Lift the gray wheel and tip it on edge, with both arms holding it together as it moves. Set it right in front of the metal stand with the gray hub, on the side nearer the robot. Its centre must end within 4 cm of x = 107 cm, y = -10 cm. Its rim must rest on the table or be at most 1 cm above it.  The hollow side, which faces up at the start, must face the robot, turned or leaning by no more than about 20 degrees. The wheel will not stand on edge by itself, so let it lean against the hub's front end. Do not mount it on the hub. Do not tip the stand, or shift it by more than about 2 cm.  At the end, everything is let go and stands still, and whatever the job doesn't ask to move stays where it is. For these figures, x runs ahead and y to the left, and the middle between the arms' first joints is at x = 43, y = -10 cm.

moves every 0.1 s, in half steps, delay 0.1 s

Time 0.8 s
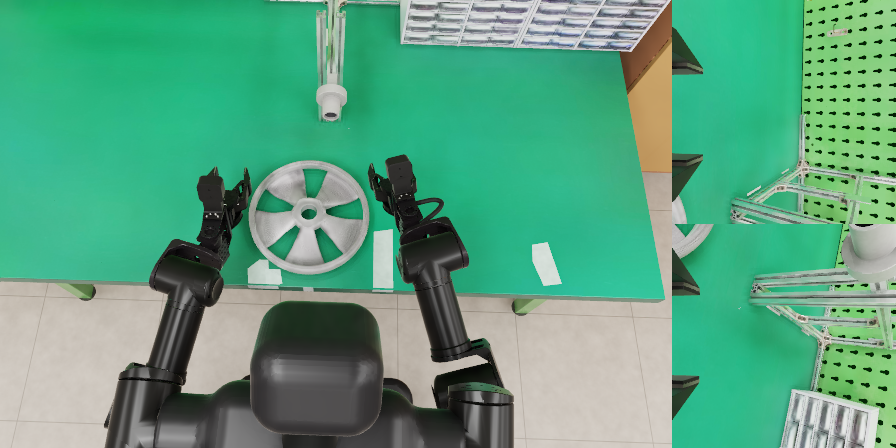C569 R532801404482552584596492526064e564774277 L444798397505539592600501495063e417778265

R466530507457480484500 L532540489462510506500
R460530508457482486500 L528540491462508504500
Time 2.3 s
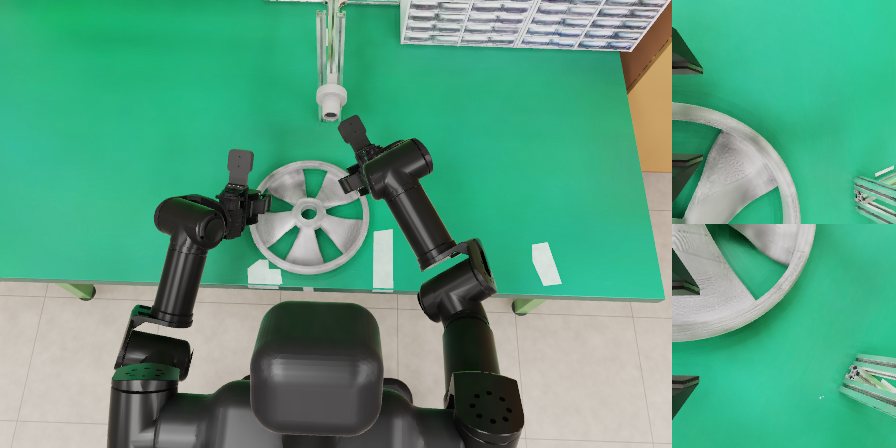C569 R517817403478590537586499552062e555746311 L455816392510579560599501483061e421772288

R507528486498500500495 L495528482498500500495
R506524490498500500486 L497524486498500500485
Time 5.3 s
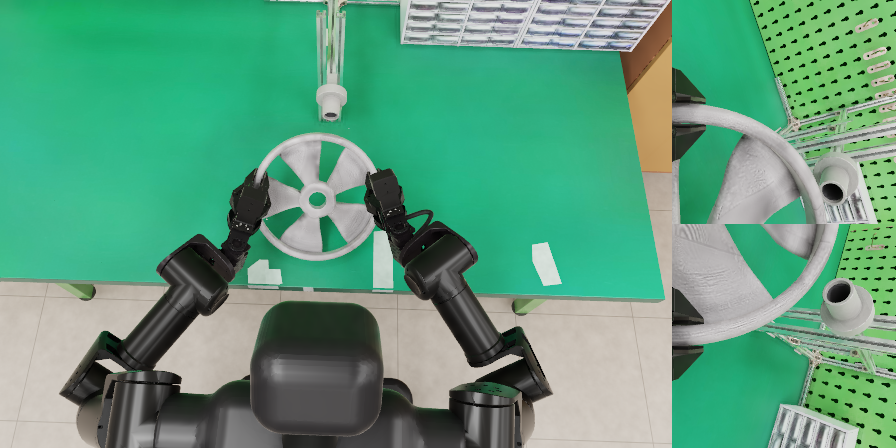C569 R529785391483533593596483523016e582772267 L464780391520516597591533476016e398769270

R524488503540514506490 L525462525540514508490
R523494511540514508490 L523466533540514508490
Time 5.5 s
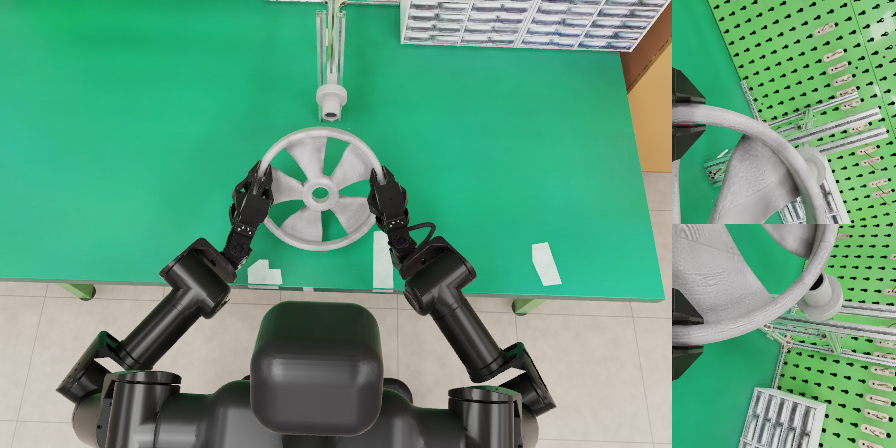C569 R531783392487516598597483516016e581773262 L466775394524501597589539477016e398769272

R521504521538512508490 L524474539540512508490
R521506529540512508490 L524476545540512508490
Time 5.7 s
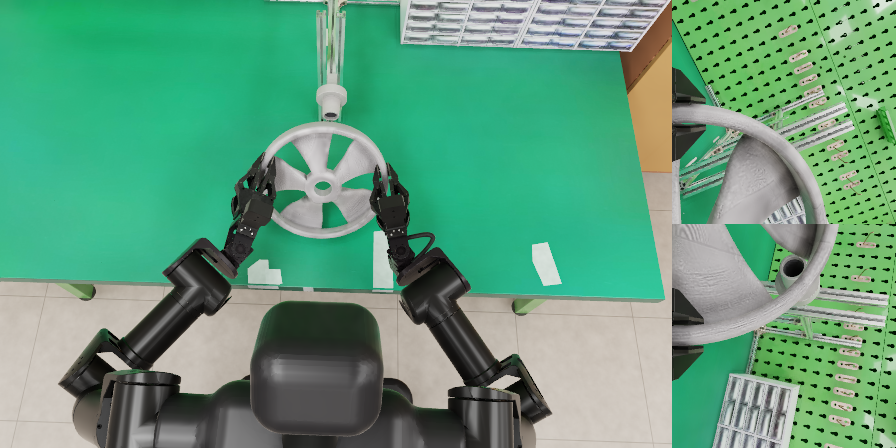C569 R533782394490504599598483511016e579775261 L468773397528490596587544479017e400769274

R518514535536512506490 L520484549538510508490
R514518541532512507490 L516488553534510506490
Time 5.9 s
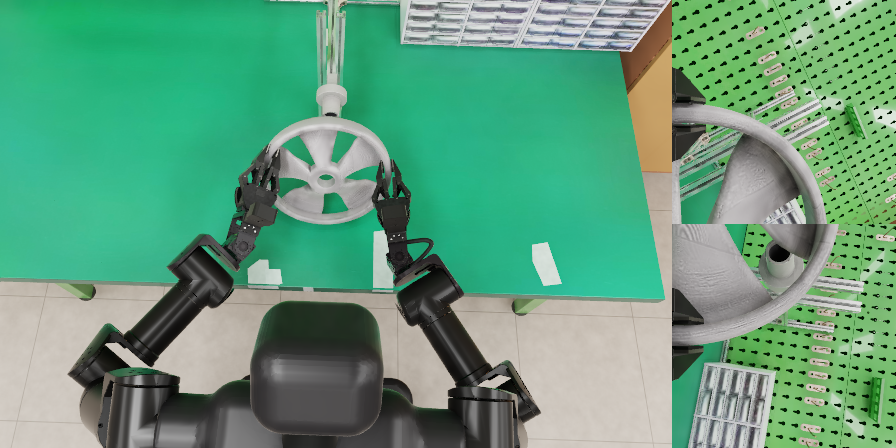C569 R535783397494490599599485504017e573776264 L471771401533478592585550482017e404769279

R510518538524508505490 L510496546526506505490
R507518532518506503490 L506500536520504503490
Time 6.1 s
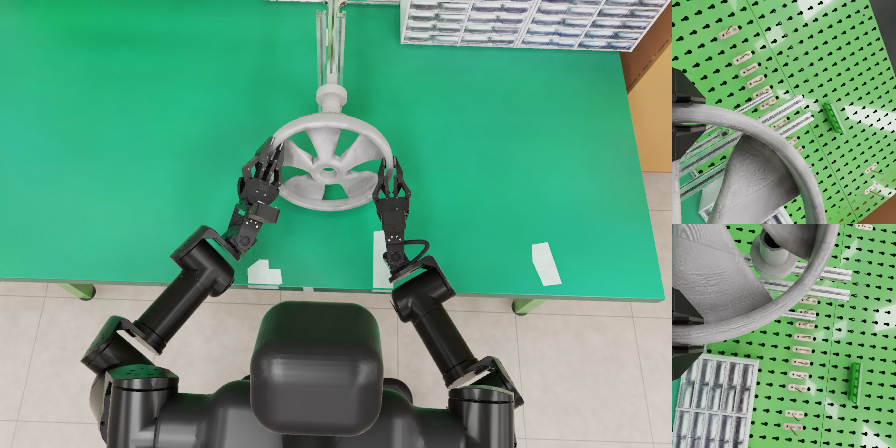C569 R536785401498478598599488499017e566776270 L473771406537468587583554485017e409769286

R505508518510504502490 L501498520510502502490
R500502510 L496496510
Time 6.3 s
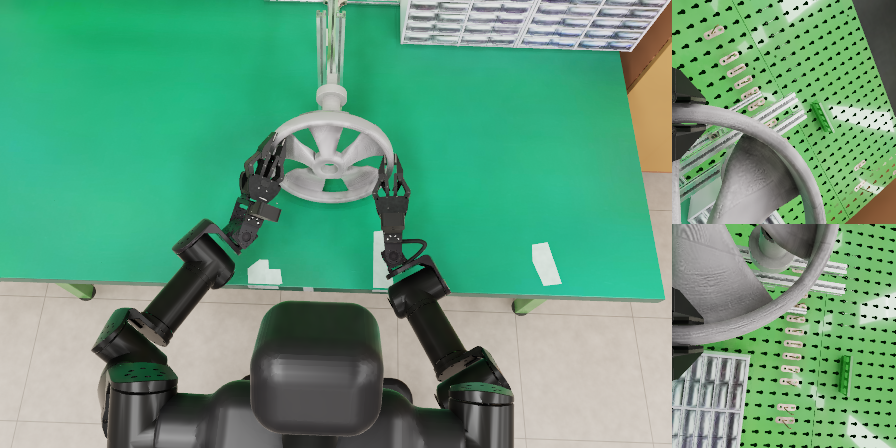C569 R536787402499476597599488498017e564776272 L473772407538466586582555486017e411768288

R500496504e508496508 L498490504
R502496502e510496506 L498492502
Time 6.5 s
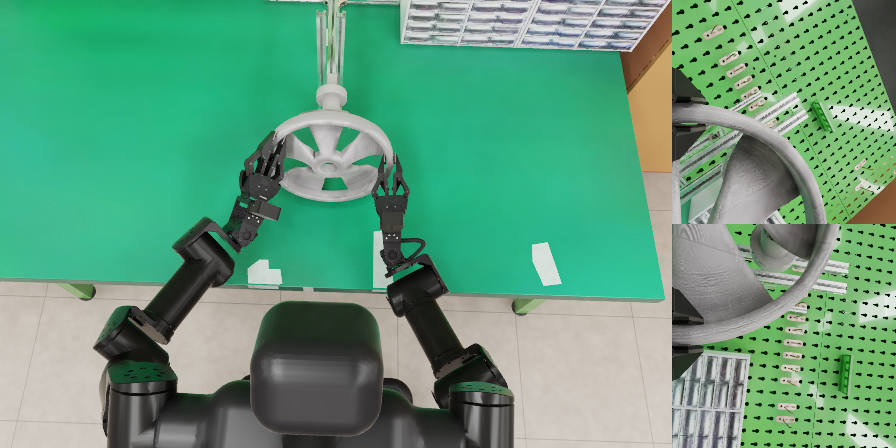C569 R536787402500476597599489497016e564776273 L473772407537466586582555486016e411768288

R502494502 L498492502
R502496502 L498492502
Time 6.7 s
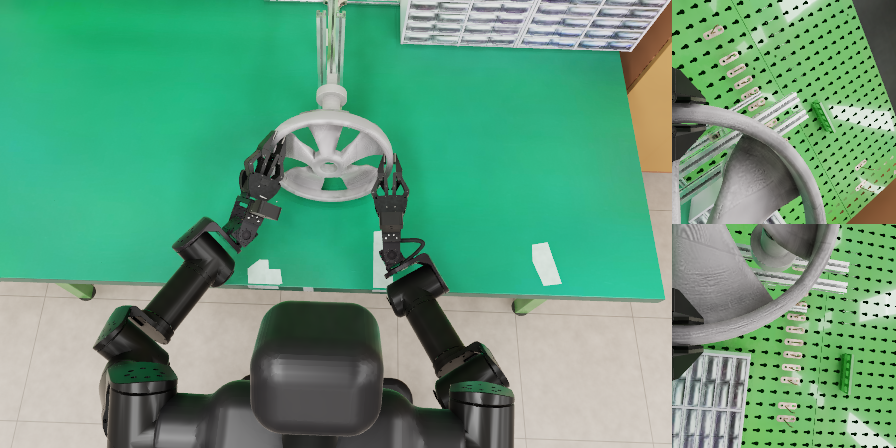C569 R536787402500476597599488497016e564775273 L473772408537466586582555486016e411768288

R502496502 L498492502
R502496502 L498492502
R502496502 L498492502
R502496500 L498494500
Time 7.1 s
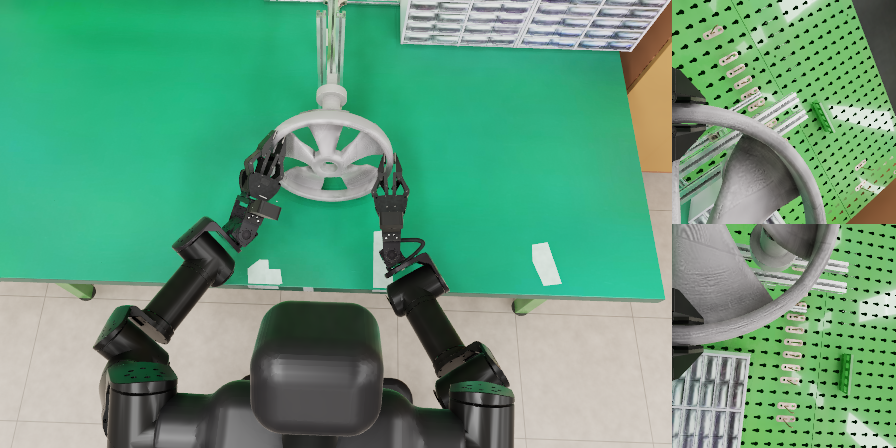C569 R536786403500476597599488498016e564775274 L473771408537466586583555486016e411768288

L498496500
hold
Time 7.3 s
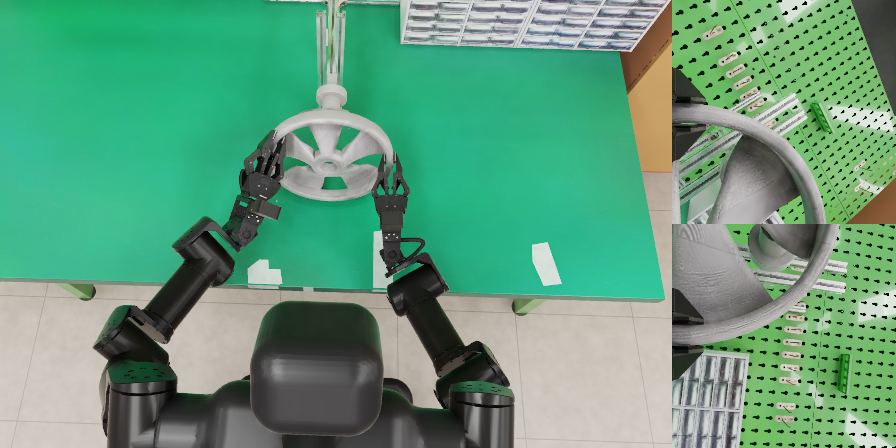C569 R536786403499475597599488498016e564775274 L473771408537466586583554486016e411768288

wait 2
R502506506 L498504506
R502510510 L498508510
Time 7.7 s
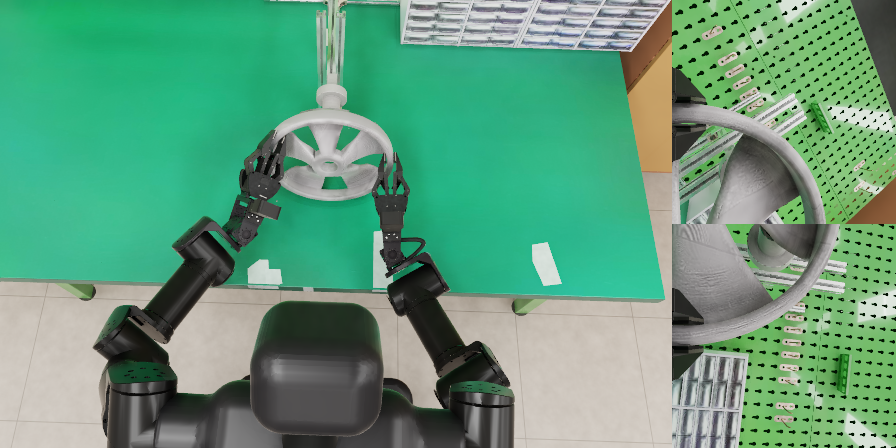C569 R536786403499475597599488498017e564775274 L473771408538466586583554486016e411768289

R503512514 L501508514
R503512514 L501508514
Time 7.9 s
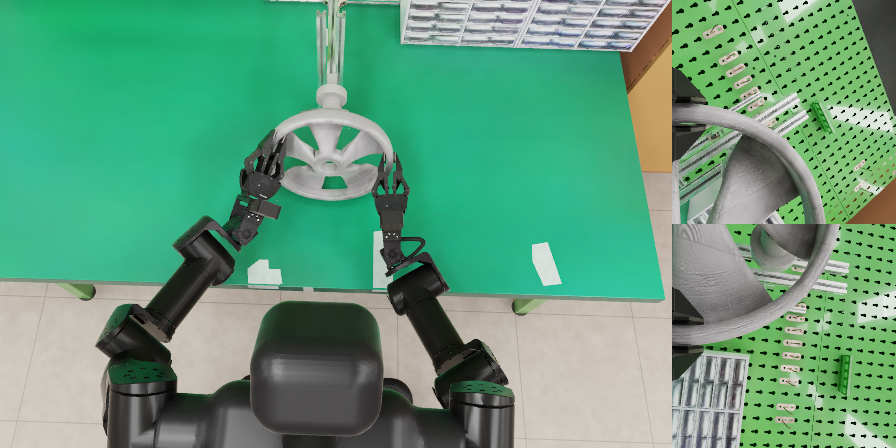C569 R536787404499475597599488498017e563775275 L473773409538466586583554486016e413768290

R503512514e503488524 L501508514
R502508510e509488522 L500506510
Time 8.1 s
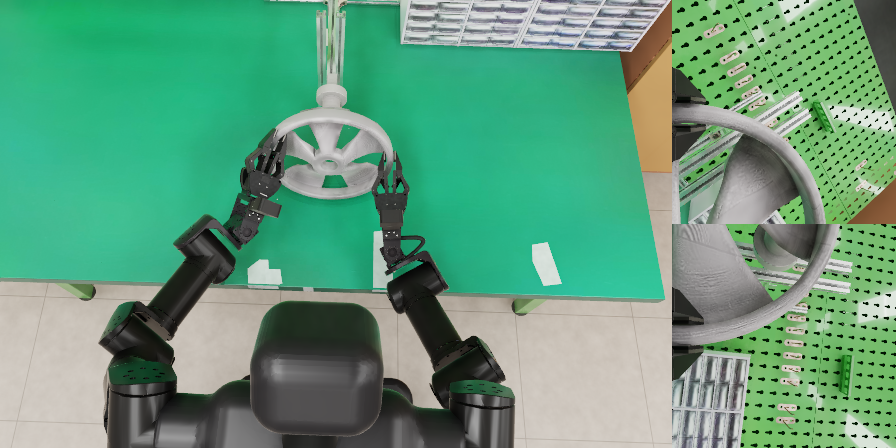C569 R536789405500476597599489498017e563774278 L473774410538466586583555486016e414768291

R502502508 L500502506
R502504506 L500504506
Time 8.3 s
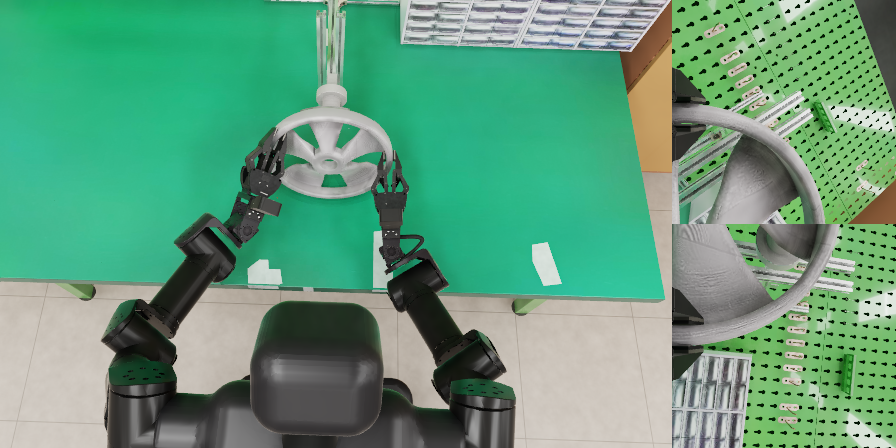C569 R536789405499475597599488498017e563773279 L473774411538466586583554486016e415767292

R502504506 L500504504
R502504504 L498504504
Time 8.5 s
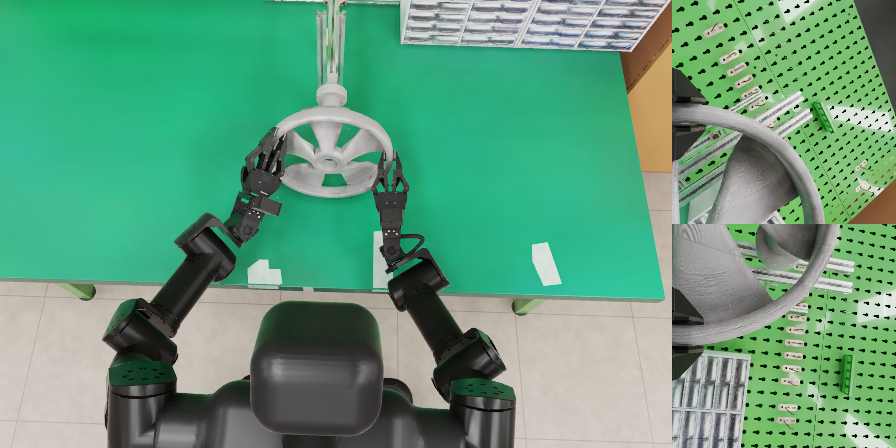C569 R537789406499475597599488498017e563773280 L473774411538465586583554486016e415767292

R502504502 L498504502
R502504502 L498504502
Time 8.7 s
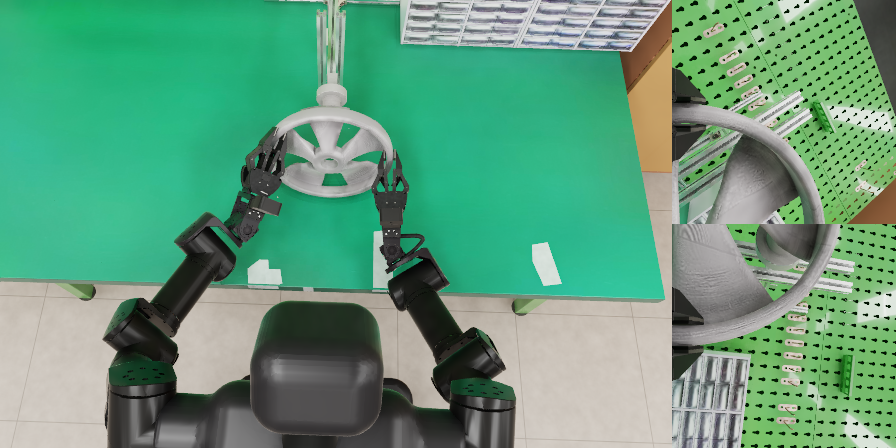C569 R537789406499475597599488498017e563773280 L473774411538465586583554486016e415767292

R502504502 L500504502
R502504502 L500504502
R502504502 L498504502
R502504502 L498504502
R502504502 L498504502
R502504502 L500504502
R502504502 L500504502
R502504502 L498504502
R502504500 L498504502
R502504500498500500533 L498504502500498500533
R502504500498500500533 L498504500500498500533
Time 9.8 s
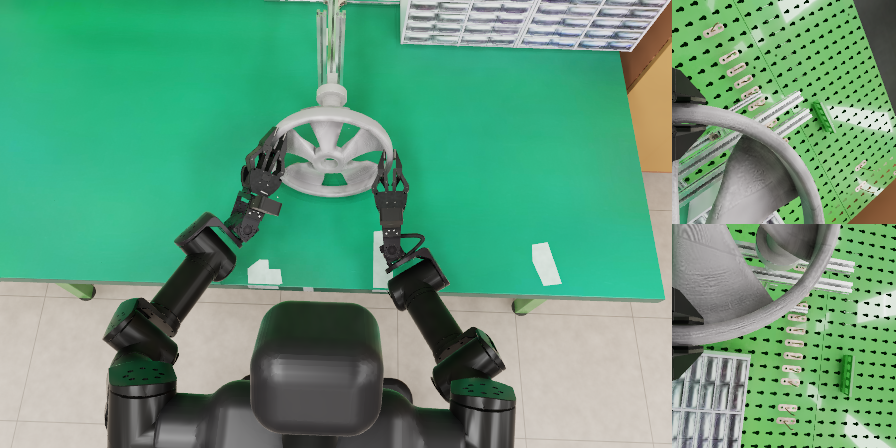C569 R537789406499476597599488498022e563773280 L473773411537465586583554486021e415767292

R500500496500500500527 L502504498498500500527
R498498494500500500509 L504504496498500500509
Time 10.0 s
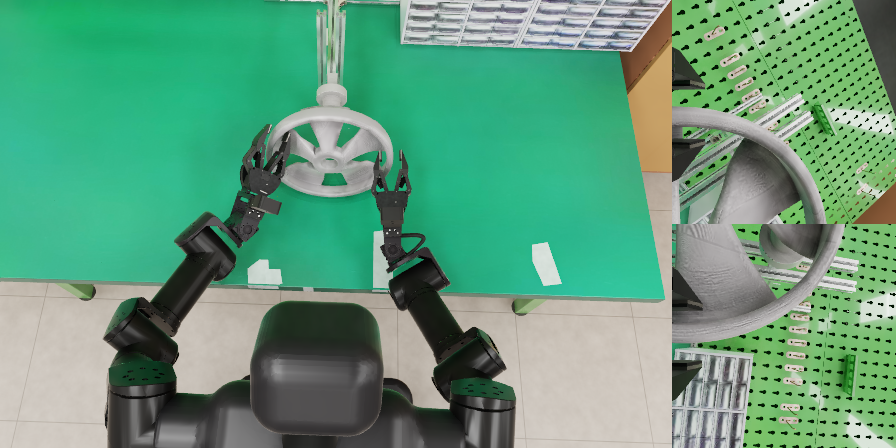C569 R537789406499476597599488498048e563773280 L473773411537465586583554487047e415767292

R497496478 L501502478
R496492462e539504470 L498500460
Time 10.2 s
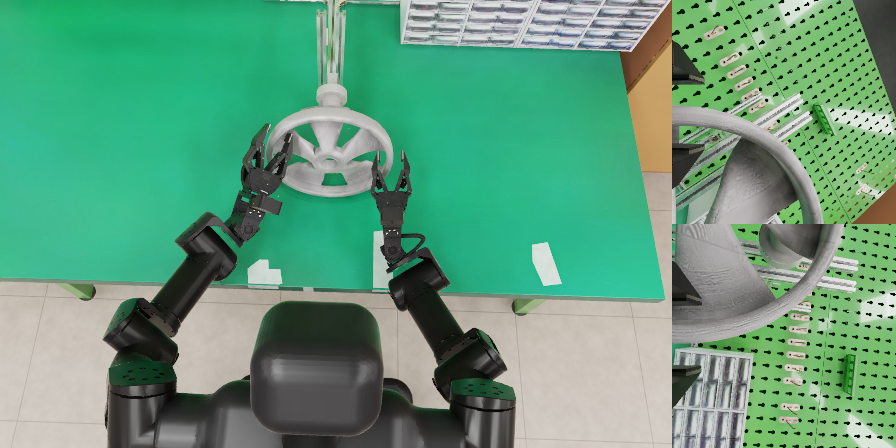C569 R537788405500476597599488497048e565773278 L473772410536465586583554487048e414768291

R493490430e556508445 L497496430
R488486408 L498494408
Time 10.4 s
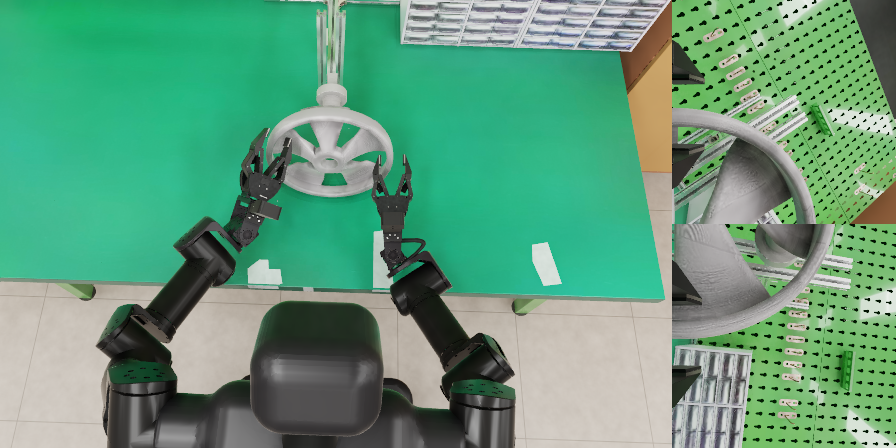C569 R537786397500476597599488496049e572774271 L472771402536465586583554487048e408769284

R488492416 L500496416
R493498434 L501500436
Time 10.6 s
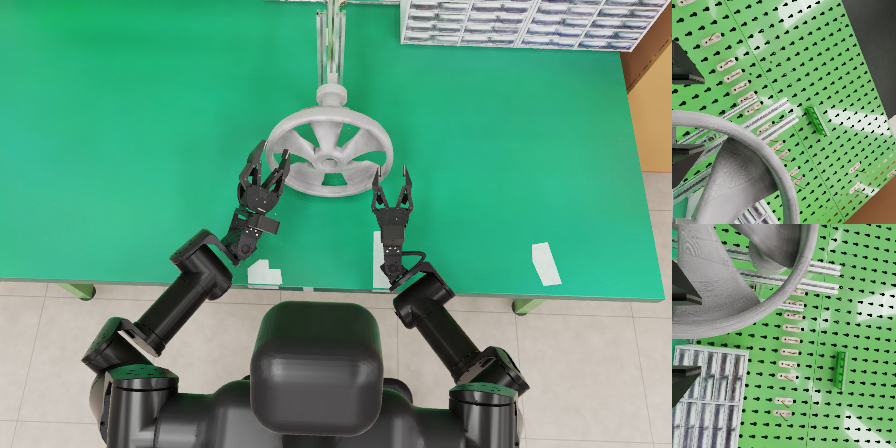C569 R537786391500476597599487497049e575775267 L472770396536465586583554487048e404769280

R494498464 L501502468
R495502486 L501506488
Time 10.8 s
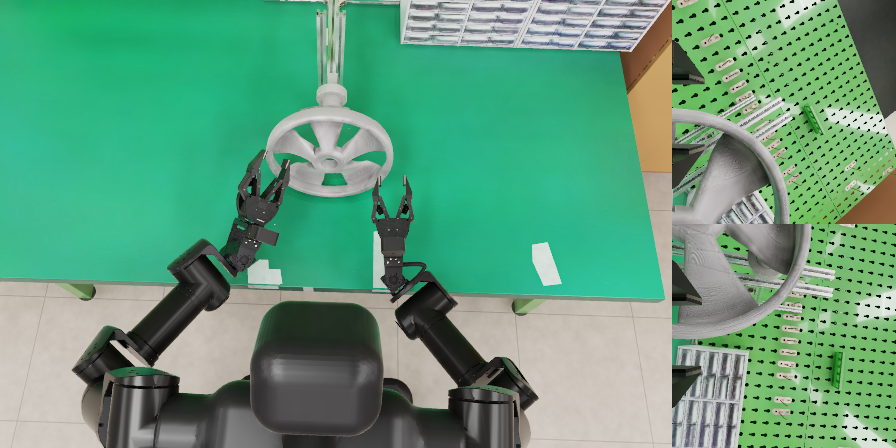C569 R537785387500476597599487497049e577775264 L472769392537465586583554487048e402769277

R496500496 L500506496
R496500496 L500506496
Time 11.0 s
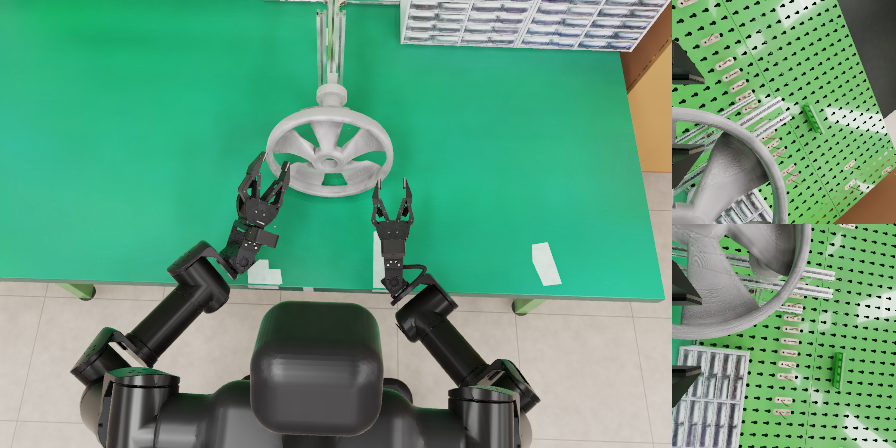C569 R537786387500476597599487497049e577775263 L472770392537465586583554487048e402769277

R496500496 L500506498
R496500496 L502506498
R496498498 L502506498
L502506498
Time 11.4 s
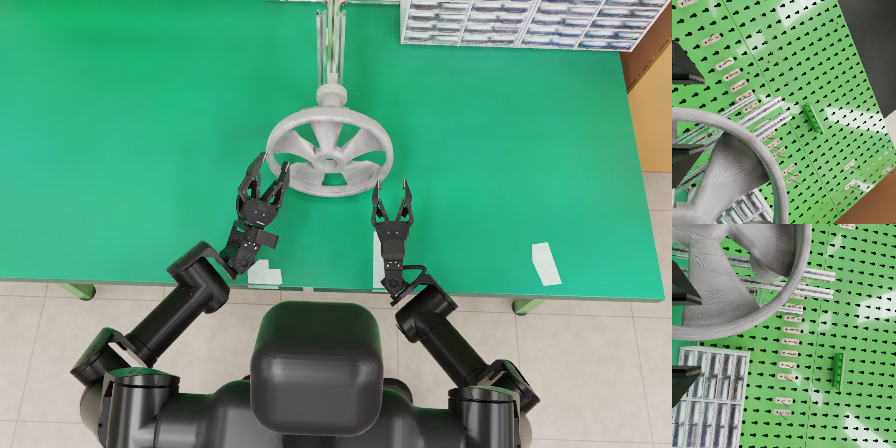C569 R536786387499476597599487497049e577775263 L472770392537465586583554487048e402769277

L502506498
L502506498
